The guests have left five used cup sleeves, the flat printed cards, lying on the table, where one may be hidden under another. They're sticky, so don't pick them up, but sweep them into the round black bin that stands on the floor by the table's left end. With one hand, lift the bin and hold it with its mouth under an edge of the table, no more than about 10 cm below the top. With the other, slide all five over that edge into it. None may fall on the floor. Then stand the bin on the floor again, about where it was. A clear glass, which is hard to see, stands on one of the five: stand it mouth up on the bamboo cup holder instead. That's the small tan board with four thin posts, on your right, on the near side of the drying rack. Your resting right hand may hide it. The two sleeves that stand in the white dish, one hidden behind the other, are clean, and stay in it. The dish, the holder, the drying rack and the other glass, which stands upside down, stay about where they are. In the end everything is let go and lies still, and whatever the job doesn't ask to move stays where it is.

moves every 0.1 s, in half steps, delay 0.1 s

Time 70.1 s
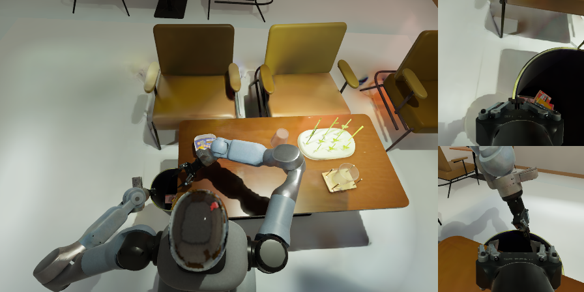C560 R449784362423552463456499590067e578702351 L414820362501590543599492514004e363738257

R583490537496516502500e578508462
R600490540496520502500e590510449
R614488539497524505500e600510436
R629488534497526505500e605510420
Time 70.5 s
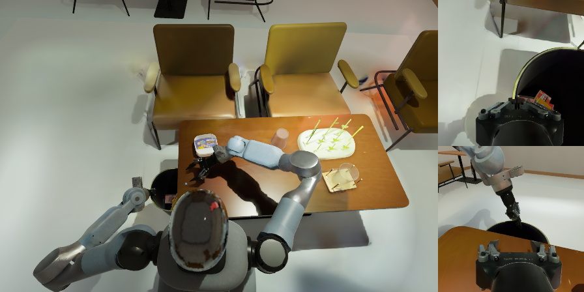C560 R467782371418550472468501595067e594704342 L414820362501590543599492514004e363738257

R642486527497526505500e604508406
R649484523498528503500e601506390
R657486513498530503500e595504377
R660486501499530502500e586502365
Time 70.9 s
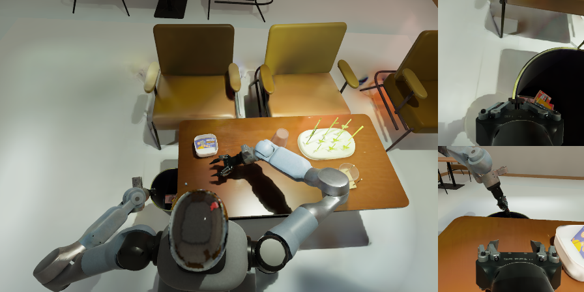C560 R497779377412547489488501599067e615705322 L414820362501590543599492514004e363738257

R659486486499532502500e575500356
R653484476500532500500e560496350
R649486464499530497500e544492350
R638484458499528497500e529488352
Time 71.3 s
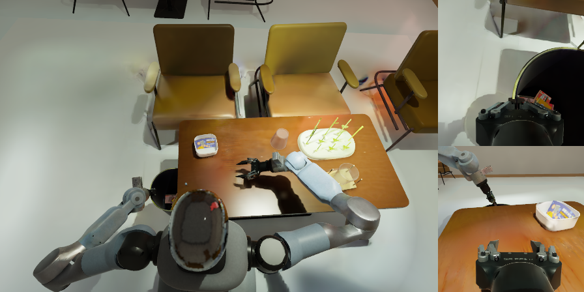C560 R530777375412547509511502599067e629704293 L414820362501590543599492514004e363738257

R629486450501526498500e516486359
R616488448500526496500e503486365
R603488447500524496500e494484376
R585486446500520496500e488484391
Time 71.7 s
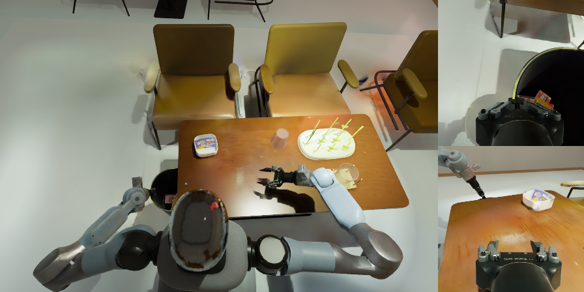C560 R557774366417549526530501595067e632702265 L414820362501590543599492514004e363738257

R569488453500516496500e483486407
R553488461500514496500e482488427
R539494469500510496500e485490447
R521496480e490494469
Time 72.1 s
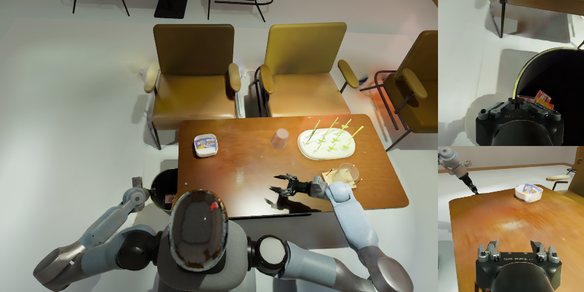C560 R571772358422552535541500591067e630699248 L414820362501590543599492514004e363738257

R505498491e497498489
hold
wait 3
L495508504501498498496e500502500
L480532511501494498496e505510499
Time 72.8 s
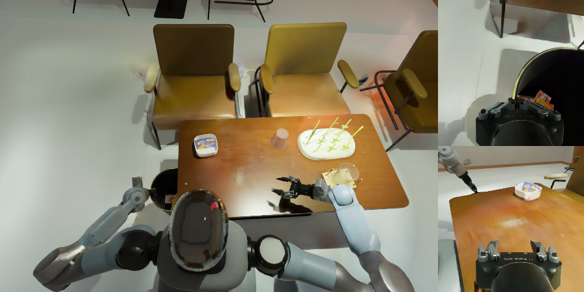C560 R572772356423553536542500591067e629699244 L414820362502590543599492514004e363738257

L458570517499488497496e511522497
L441606518499486497496e517532498
L431632515501486498496e521540500
L427654501500488500496e525544501
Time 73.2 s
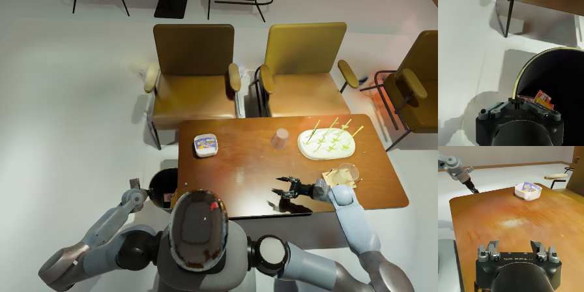C560 R572772356423553536542500591067e629699244 L407835366501589545597489520004e365743256

L433668484499492502496e527548505
L444670469496498502496e528548507
L457662454495506504496e529546510
L472646449495510504496e528542512
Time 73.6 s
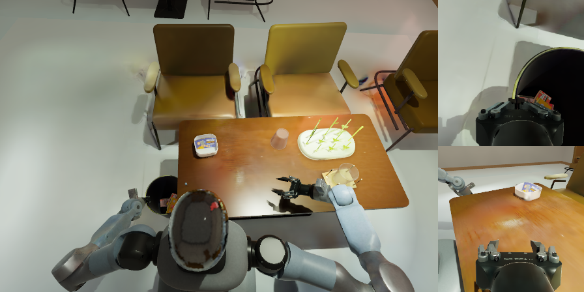C560 R572772356423552536542500591067e629699244 L396866364499589546597489522004e371752257

L482624448494512503496e523536511
L491594455495510501496e519528511
L493556473497506501496e512516507
L494522490e504506505
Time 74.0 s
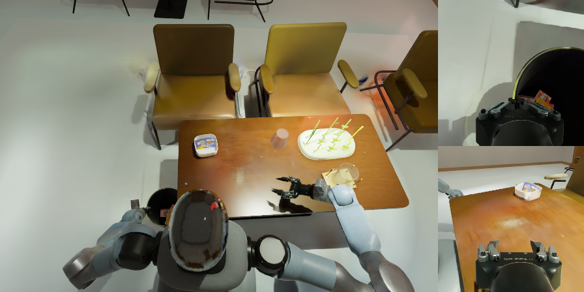C560 R572772356423552536542500591067e629699244 L394888354502590543599491515004e375758259

L496504500
L498500503
hold
hold
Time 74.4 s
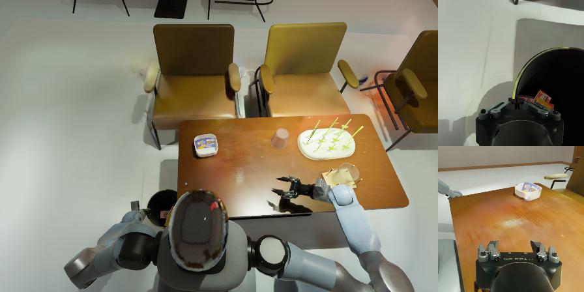C560 R572772356423552536542500591067e629699244 L393890354502590543599491514004e376759259

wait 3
L499498502500500500540
L499498502500500500540
L498500499499500502534
L500502496499500502516
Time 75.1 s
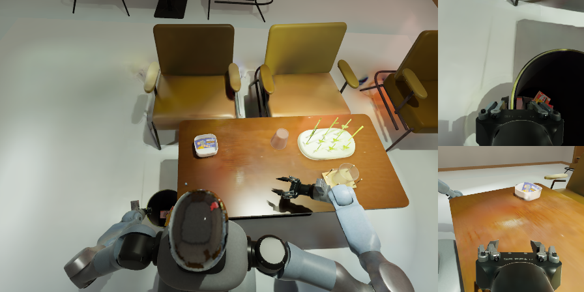C560 R572772356423552536542499591067e629699244 L393889355502590543599491514034e375758259

L500502496500500500505
L502502497
L499504495
L499504495
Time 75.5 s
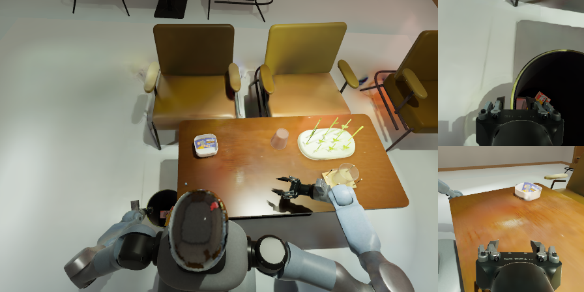C560 R572772356423552536542499591067e629699244 L393889355502590544599491514044e375758259

L499502495
L498490492
L500480488
L499472490
L502470489
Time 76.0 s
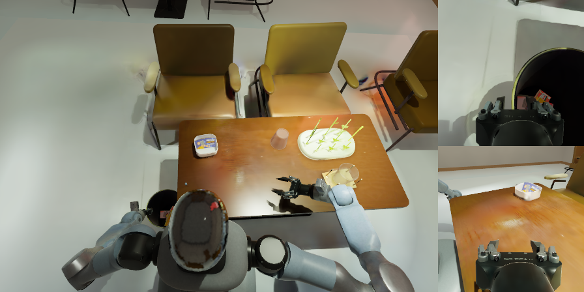C560 R572772356423552536542499591067e629699244 L393887352501590543599492514044e374757258

L500480496
L503480495
L501474491
L499470490
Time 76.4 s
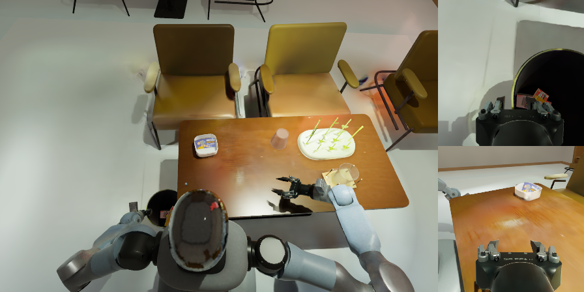C560 R572772356423552536542499591067e629699244 L393883350502590543599492514044e372753256

L501470491
L502470489
L502470489
L501476491
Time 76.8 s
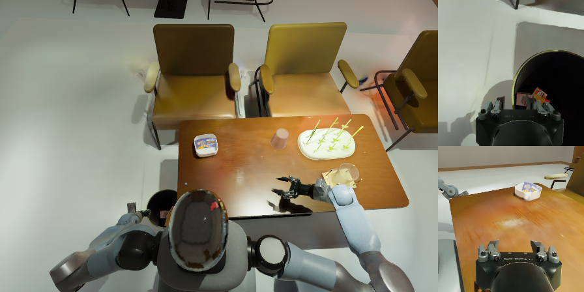C560 R572772356423552536542499591067e629699244 L393878348501590543599492514044e369748254

L502476492
L501474491
L501470491
L500478493
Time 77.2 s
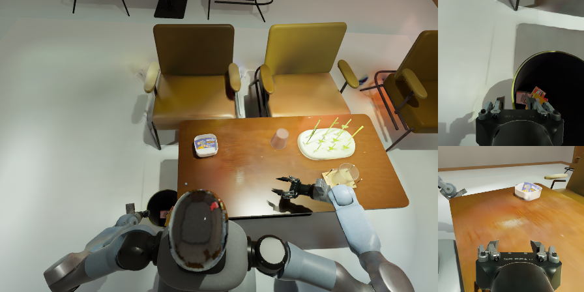C560 R572772356423552536542499591067e629699244 L392873346502590543599492514044e367744252

L502488497
L502496501
L501496503
L501496503
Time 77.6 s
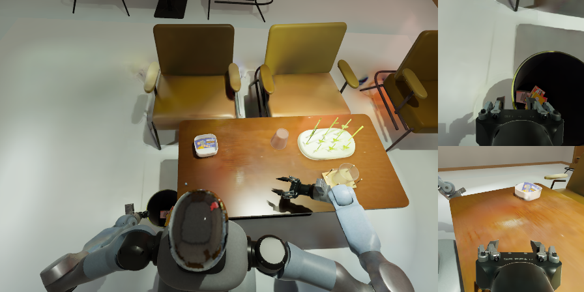C560 R572772356423552536542499591067e629699244 L393871345502590543599491514044e366741252

L500498504
L501498503
hold
hold
hold
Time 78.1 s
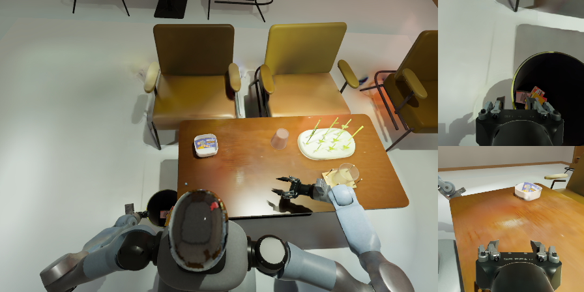C560 R572772356423552536542499591067e629699244 L393871345502590543599491514044e366741252

hold
hold
hold
hold
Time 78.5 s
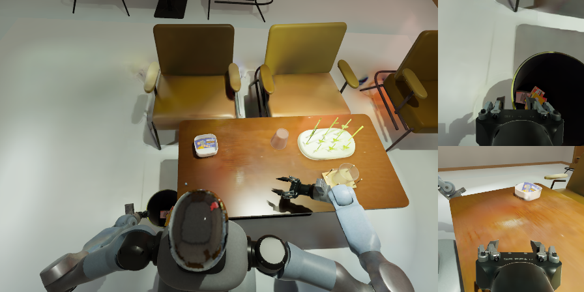C560 R572772356423552536542499591067e629699244 L393871345502590543599491514044e366741252

hold
hold
hold
hold
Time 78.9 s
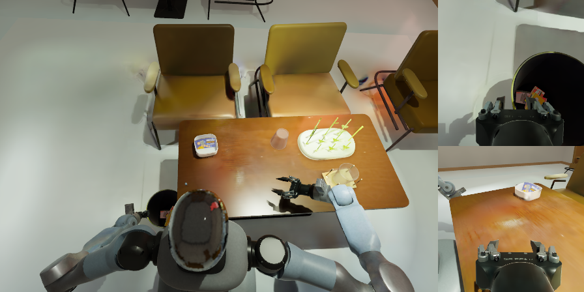C560 R572772356423552536542499591067e629699244 L393871345502590543599491514044e366741252

done
